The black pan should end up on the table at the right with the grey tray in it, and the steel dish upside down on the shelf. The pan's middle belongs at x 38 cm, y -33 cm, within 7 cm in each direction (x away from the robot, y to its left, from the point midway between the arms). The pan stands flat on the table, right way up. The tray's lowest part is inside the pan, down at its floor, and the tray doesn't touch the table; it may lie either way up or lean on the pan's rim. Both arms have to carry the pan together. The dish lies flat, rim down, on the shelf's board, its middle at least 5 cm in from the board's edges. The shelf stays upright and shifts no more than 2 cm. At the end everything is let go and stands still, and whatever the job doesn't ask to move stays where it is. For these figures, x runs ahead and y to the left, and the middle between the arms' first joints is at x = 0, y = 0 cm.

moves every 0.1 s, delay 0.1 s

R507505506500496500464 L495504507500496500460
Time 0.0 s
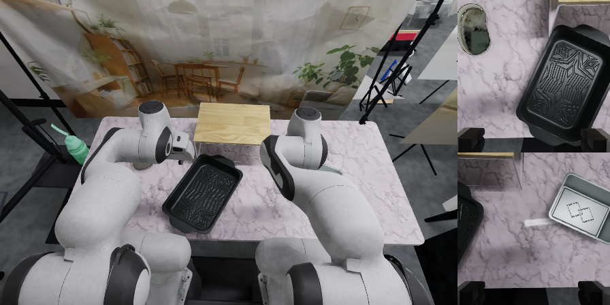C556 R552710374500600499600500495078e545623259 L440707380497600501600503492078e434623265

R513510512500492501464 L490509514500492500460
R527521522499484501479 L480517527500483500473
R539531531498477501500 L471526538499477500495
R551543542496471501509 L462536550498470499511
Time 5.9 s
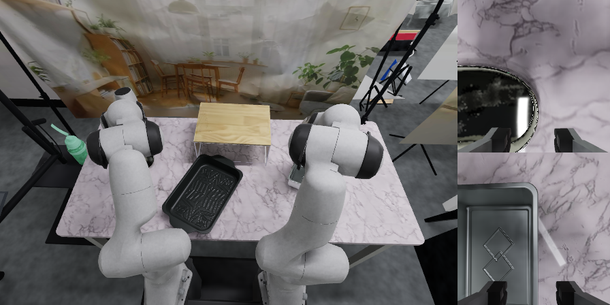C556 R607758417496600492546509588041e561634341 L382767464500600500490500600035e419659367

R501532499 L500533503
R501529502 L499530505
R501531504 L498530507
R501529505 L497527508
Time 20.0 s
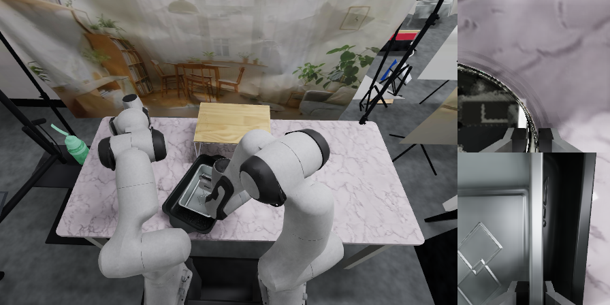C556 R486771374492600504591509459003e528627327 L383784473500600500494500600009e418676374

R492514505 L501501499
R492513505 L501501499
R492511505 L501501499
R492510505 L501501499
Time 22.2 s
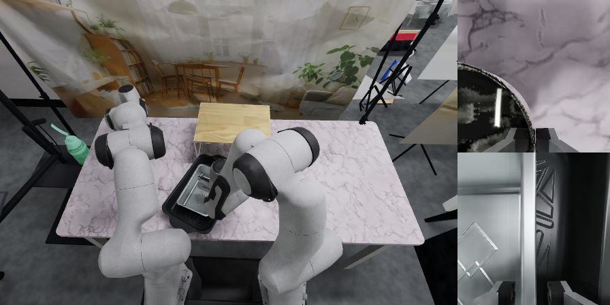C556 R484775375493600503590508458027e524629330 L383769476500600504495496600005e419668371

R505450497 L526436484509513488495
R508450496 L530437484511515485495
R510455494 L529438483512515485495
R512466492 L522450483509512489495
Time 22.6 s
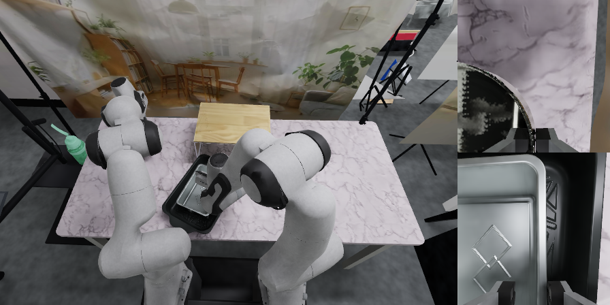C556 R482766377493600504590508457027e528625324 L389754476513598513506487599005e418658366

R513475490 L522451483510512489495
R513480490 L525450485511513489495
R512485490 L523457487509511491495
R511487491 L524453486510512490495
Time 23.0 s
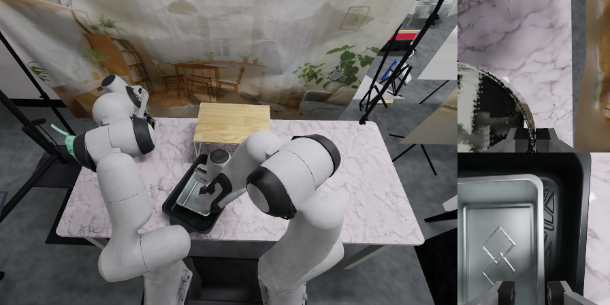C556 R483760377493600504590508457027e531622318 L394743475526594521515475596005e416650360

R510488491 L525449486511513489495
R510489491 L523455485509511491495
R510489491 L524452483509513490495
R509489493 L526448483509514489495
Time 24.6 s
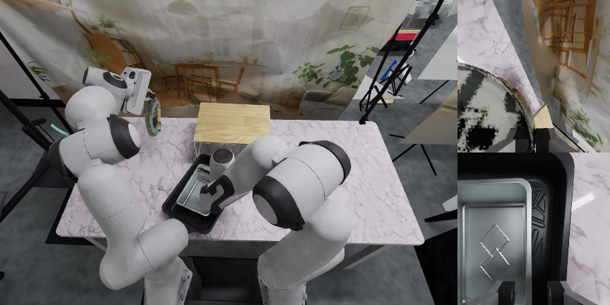C556 R486756374493600504590508458027e533620312 L411709473567566534531434569005e411638347

R498503502 L514475486502507497495
R498502502 L512478486501506498495
R497501503 L512478487501506498495
R497500504 L512477487502506498495
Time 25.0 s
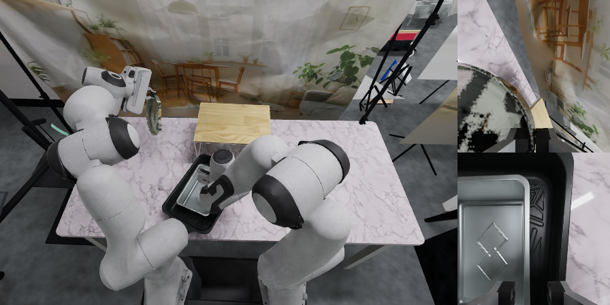C556 R486757374493600503590508458027e533620313 L413706472570564533531432566005e411637346

R497499503 L512477488502506497495
R498499503 L510479488501505498495
L509481488500504499495
L508483488500504500495
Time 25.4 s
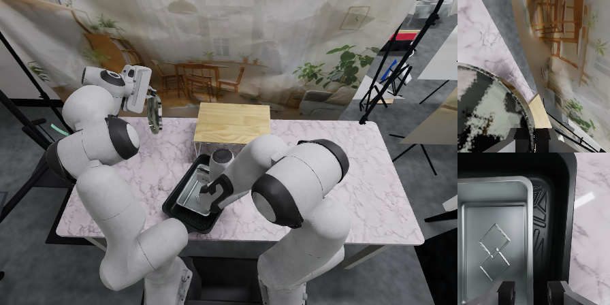C556 R485757374493600503590508458027e533620313 L414704472572561533531430564005e411637345

L509483488499504500495
L509483488499504500495
L509484488499504499495
L507486489
L504491491
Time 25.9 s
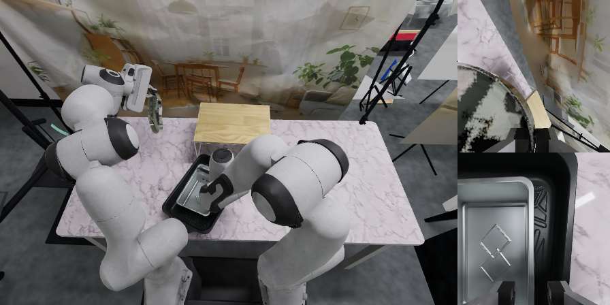C556 R485757375492600503590508457027e533620313 L416701471573560532531429563005e411636345

L501498493
L501503495
L500506497
L500505499
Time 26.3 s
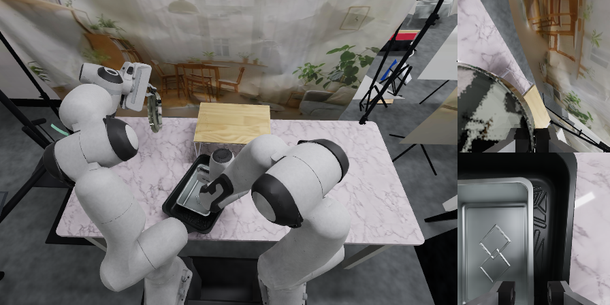C556 R485757375493600503590508457027e533620313 L416699469574560531532429563005e411635343

L499503501
L499500502
L499499502
L499499503
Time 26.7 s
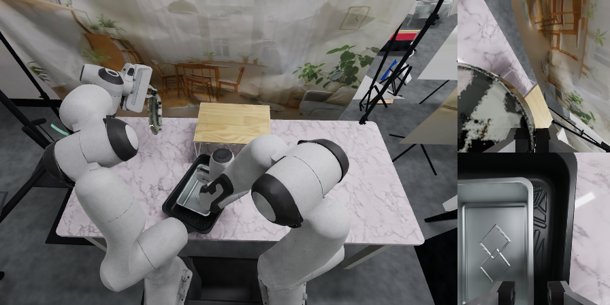C556 R485757375493600503590508457027e533620313 L416700468574561530533430563005e411635343

L499499503
L499499503
L499499503
L499499503
L500499502
hold
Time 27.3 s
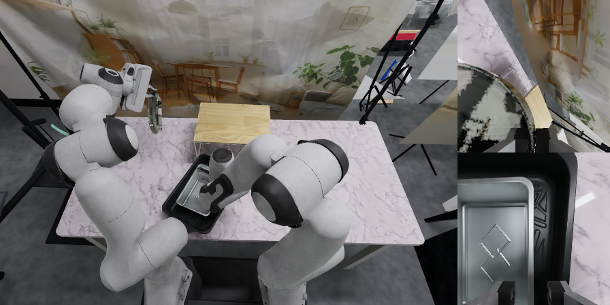C556 R485757375493600503590508458027e533620313 L416700469573561530533430563005e411635343

hold
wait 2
L510495500503503498495
L521488499506505495495
L538477496510510491495
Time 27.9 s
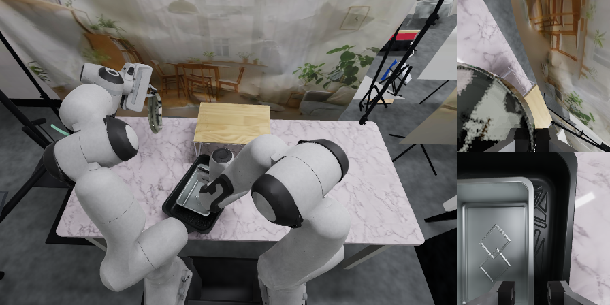C556 R485757375493600503590508458027e533620313 L417699469574561530533430563005e412634343

L550468494514514487495
L552466490515515486495
L549467489515514487495
L541473488514512488495
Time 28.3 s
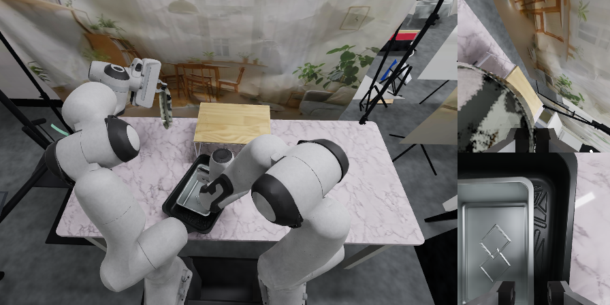C556 R485757375493600503590508458027e533620313 L431692469583550526532421552005e413634342

L540477487514511488495
L541480486514511488495
L538484486513511489495
L541486486513511489495
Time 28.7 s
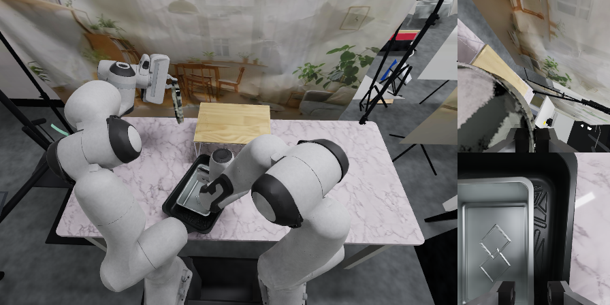C556 R485757375493600503590508458027e533620313 L445684467591537520528412539005e415633342

L543488487513511488495
L542490488513510488495
L544494489513510488495
L546497490513511487495
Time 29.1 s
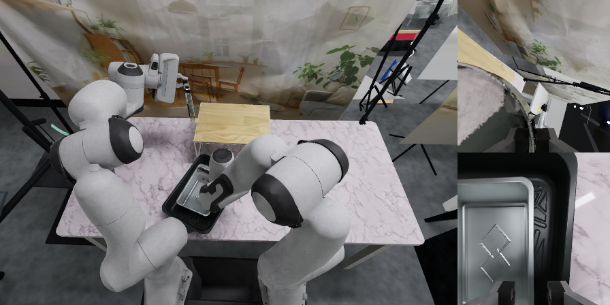C556 R485757375493600503590508458027e533620313 L458681464595527513523407528005e416633342

L545499491513511487495
L547502493513511487495
L548505495513511486495
L548506496513510486495
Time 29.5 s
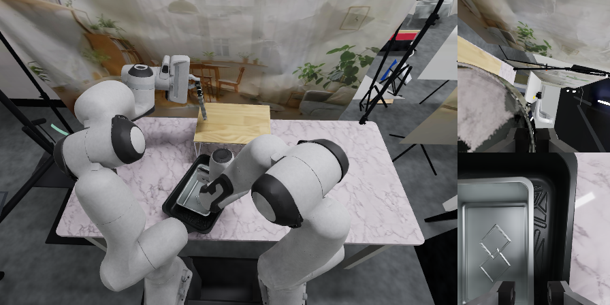C556 R485757375493600503590508458027e533620313 L469680460598519505518403518005e417633344

L549508497513510485495
L548509497513510485495
L539508498511509486495
L527510501509506488495
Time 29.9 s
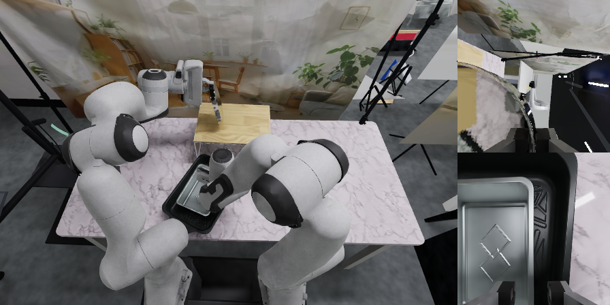C556 R485757375493600503590508458027e533620313 L484682458599509496510401507005e418636348

L517513504507504490495
L508516505506502492495
L504519505504501493495
L502517504504500494495
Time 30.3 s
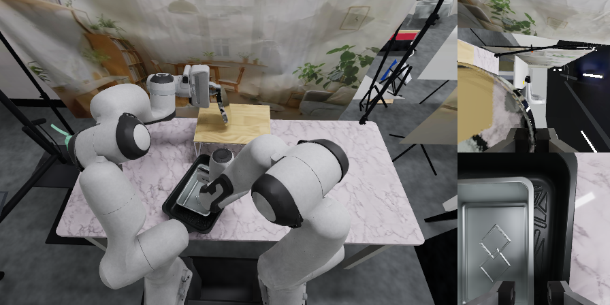C556 R485757375493600503590508458027e533620313 L489687457600505492505400503005e418640351

L502515503504500495495
L495513503504500496495
L488511504503500496495
L479513504503500497514
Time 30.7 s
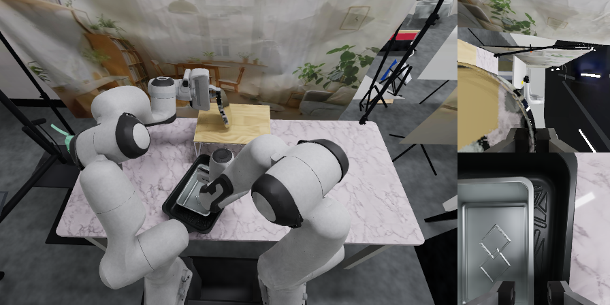C556 R485757375493600503590508458027e533620313 L488690457600503492503400503005e417642353

L473514503503501497505
L468518503504501497507
L465523502504501497500
L464529502504501496507
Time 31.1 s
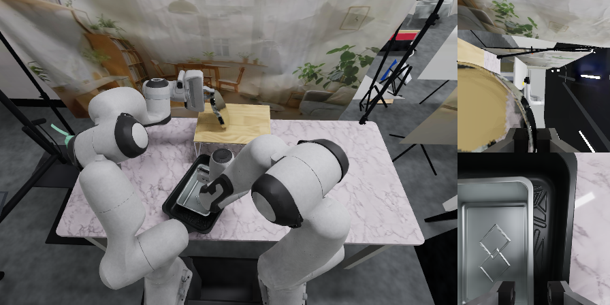C556 R485757375493600503590508458027e533620313 L481693459600503493503400503009e415643354

L464534502504502496500
L466538502504502496500
L468541503504502496500
L472544503503502496500
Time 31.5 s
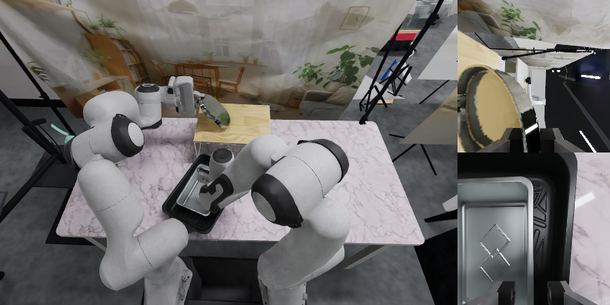C556 R485757375493600503590508458027e533620313 L470702459600503493503400503012e410647356

L474545503503502497500
L478546503504502497500
L480545503504502497500
L484543502504502497505
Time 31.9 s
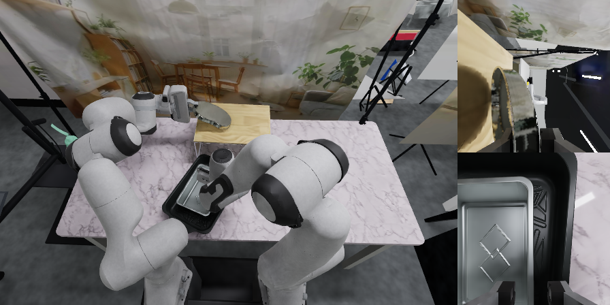C556 R485757375493600503590508458027e533620313 L462714460600503493503400503012e406654359

L488539502504502497505
L492530501504502497500
L496525501504502497500
L497522500504502497500
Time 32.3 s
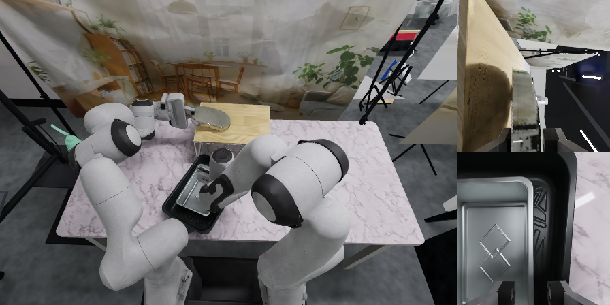C556 R485757375493600503590508458027e533620313 L458725461600502493502400504016e404661363

L498520500504502498500
L499518500504502498500
L500517500504502498515
L500516500504502498515
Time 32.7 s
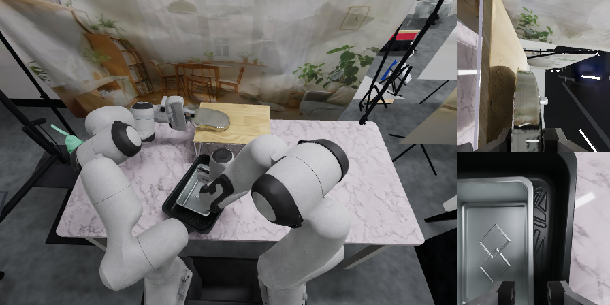C556 R485757375493600503590508458027e533620313 L457729461600501493502400504019e403664364

L501515499504502499508
L501515499504502499505
L502515499504502499505
L502514500504502499500
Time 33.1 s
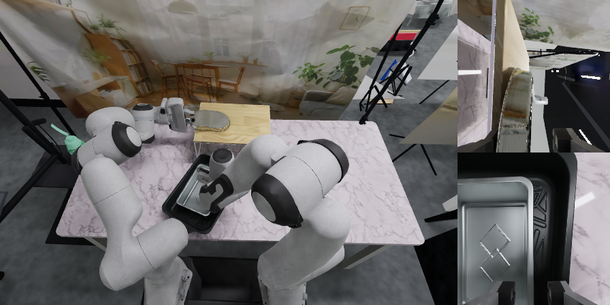C556 R485757375493600503590508458027e533620313 L457732461600501493501400504034e403665364

L503512500504502499500
L503510500504502499500
L503509499504502499500
L502508499504502499500
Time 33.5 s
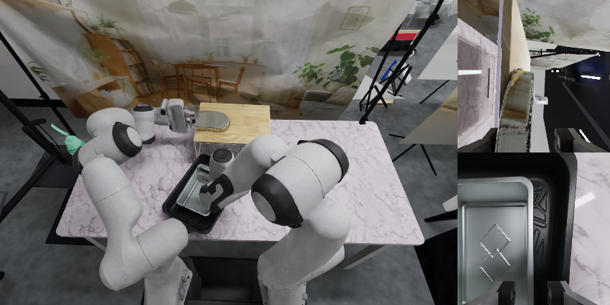C556 R485757375493600503590508458027e533620313 L457733461600501493501400504036e403667365

L502508499504502499500
L502507499504501499500
L502505500
L501502501
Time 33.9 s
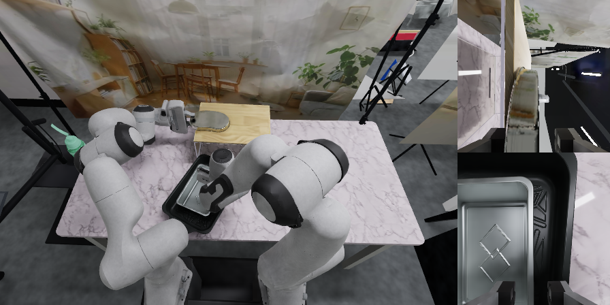C556 R485757375493600503590508458027e533620313 L457735460600501491501400500036e403667366

hold
L499498501
L499497501
L500498500
